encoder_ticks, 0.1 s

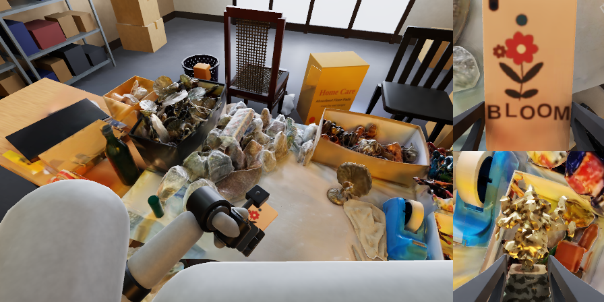R joints 50 55 68 -121 32 68 -43, 280 -554 171, 41 -5 -91, -10 -99 1, 38. L joints 10 37 -41 -142 27 81 18, 328 25 124, 28 -27 -92, -71 -70 -1, 78. Torso joints 720. Base. Camera 65 61 695, 70 1 -72, 0 -100 -1
2616,2670,2825,673,2416,2822,1557,38,2160,2472,1587,436,2351,2966,2249,78,720,0,0,2048

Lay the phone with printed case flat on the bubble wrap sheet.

2615,2676,2833,728,2401,2800,1535,0,2221,2388,1572,464,2237,2989,2234,37,720,0,0,2048
